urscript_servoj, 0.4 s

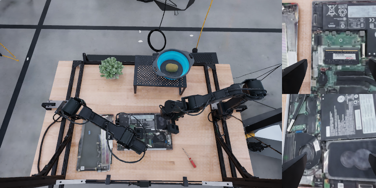R joints 5 87 43 -14 -10 12, -64 -112 71, -22 52 -83, 97 1 -25, 80. L joints -26 125 103 -79 -18 -120, -121 101 89, 36 3 -93, 3 -100 -2, 80. Camera -313 19 1049, 40 0 -92, 1 -100 0
servoj([0.0898, 1.5217, 0.7550, -0.2411, -0.1782, 0.2057]) # right
rq_move(0) # right
servoj([-0.4530, 2.1805, 1.7898, -1.3847, -0.3144, -2.0883]) # left
rq_move(0) # left

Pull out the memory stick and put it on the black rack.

servoj([0.0851, 1.5217, 0.7561, -0.2453, -0.1785, 0.2017]) # right
servoj([-0.4561, 2.2412, 1.8457, -1.3634, -0.3086, -2.0853]) # left
